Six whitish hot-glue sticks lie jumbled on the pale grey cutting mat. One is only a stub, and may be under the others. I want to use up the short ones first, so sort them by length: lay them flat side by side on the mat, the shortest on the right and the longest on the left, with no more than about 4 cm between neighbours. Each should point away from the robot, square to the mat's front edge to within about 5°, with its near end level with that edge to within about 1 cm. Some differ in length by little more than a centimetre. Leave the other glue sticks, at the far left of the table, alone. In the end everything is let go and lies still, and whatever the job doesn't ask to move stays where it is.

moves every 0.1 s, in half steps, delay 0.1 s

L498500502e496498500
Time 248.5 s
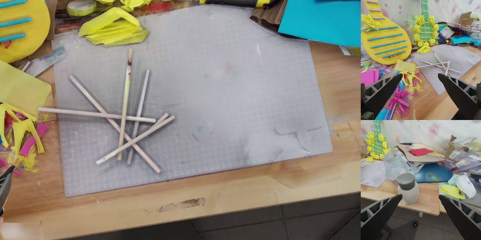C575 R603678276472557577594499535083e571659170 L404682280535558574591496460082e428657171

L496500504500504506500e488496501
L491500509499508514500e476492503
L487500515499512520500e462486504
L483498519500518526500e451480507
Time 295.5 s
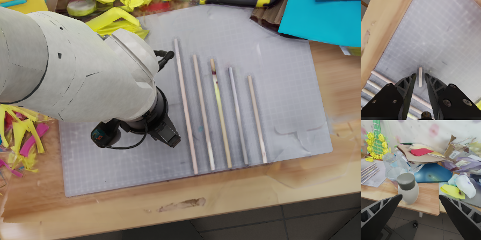C575 R603678276472557577594499535083e571659170 L460716300500600500430500572013e441577279

L502500500500500500493
L502500500500500500495
L502500500500500500495
L502500500500500500495
L500488500
L500476500
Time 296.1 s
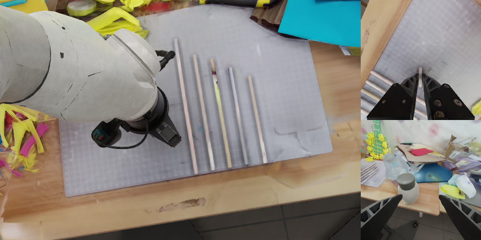C575 R603678276472557577594499535083e571659170 L460716300500600500430500572006e442577279

L502470500
L502476498
L500486500500454498495
L500496500500406498495
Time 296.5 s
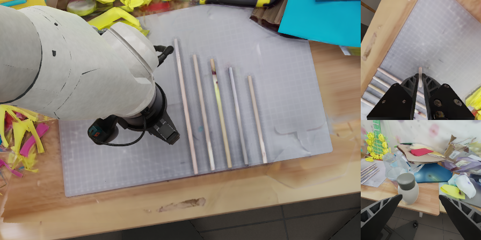C575 R603678276472557577594499535083e571659170 L460711300500600500425500566006e441574278

L498500498500394500495
L502500496500394500495
L500500496498442500495
L500502496498490500495
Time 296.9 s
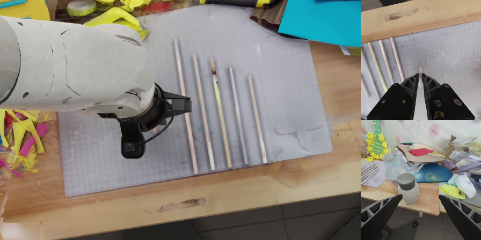C575 R603678276472557577594499535083e571659170 L460711300500600501400500500006e435574277

hold
hold
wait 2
L514500505e506502502
L547500515506498500495e528506508
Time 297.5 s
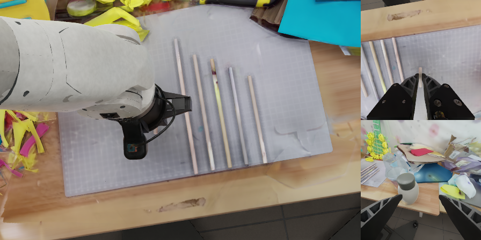C575 R603678276472557577594499535083e571659170 L460711300500600500400500498006e436575277

L593500518508494500495e553510513
L630500506506492500495e573518516
L651500487504492498495e583522515
L655502461500490498495e584526509
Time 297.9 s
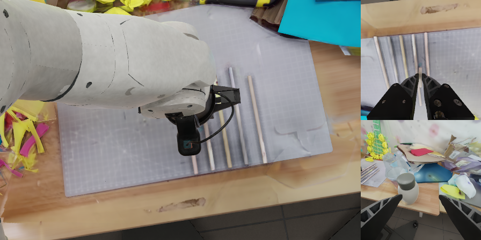C575 R603678276472557577594499535083e571659170 L482711302499600504400500492006e447578280

L642502442494490498495e578526505
L612500439492492498495e562522500
L569498458494496500495e538514498
L525500481e514506499
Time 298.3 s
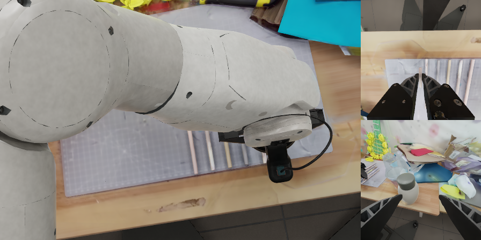C575 R603678276472557577594499535083e571659170 L509711290500600500401500485006e461582281

L504500498
hold
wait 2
L500510500
L500518500
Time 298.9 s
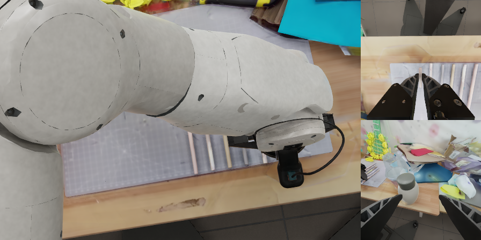C575 R603678276472557577594499535083e571659170 L510711290500600500401500485006e463583281

L498520500
L498518500
L500516500
L500510500
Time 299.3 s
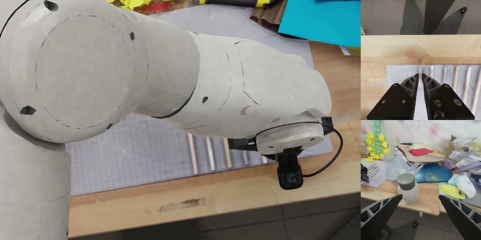C575 R603678276472557577594499535083e571659170 L510715289500600500401500485006e464586281

L500506502
L500506502e512498497
L500506502500500500515e512496497
L498500504502500500515
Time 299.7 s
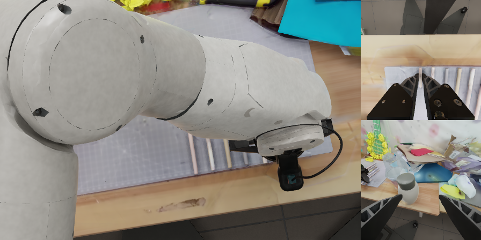C575 R603678276472557577594499535083e571659170 L510717289500600499401500485007e465587281

L498498504502500500511
hold
hold
hold
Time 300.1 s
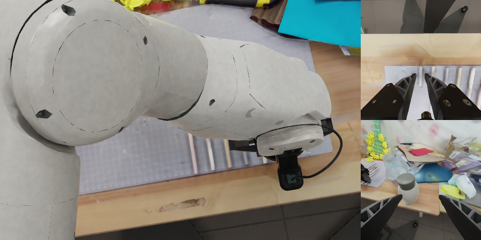C575 R603678276472557577594499535083e571659170 L510716289500600500401500485019e465586281

hold
L500492500
L500482500
L502474500500500500520
L502472500500500498520
L502476500500500498511
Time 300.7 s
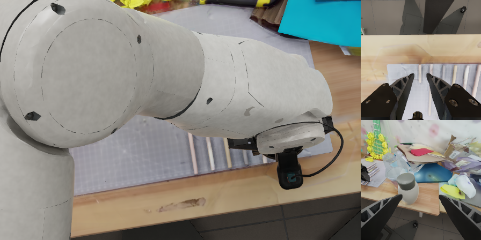C575 R603678276472557577594499535083e571659170 L510713290500600501401500485033e465583280

L502488498
L502496498
hold
hold
